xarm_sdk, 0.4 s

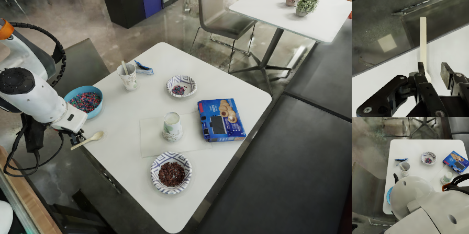R 324 94 55, 6 15 -99, 39 90 16, 30. Camera 313 -405 650, 43 37 -82, 64 -77 -1
arm.set_servo_cartesian([323.6, 93.7, 54.9, 170.6, -0.4, 156.5])
arm.set_gripper_position(286)

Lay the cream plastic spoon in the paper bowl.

arm.set_servo_cartesian([323.4, 90.4, 24.2, 171.9, 0.0, 156.5])
arm.set_gripper_position(291)
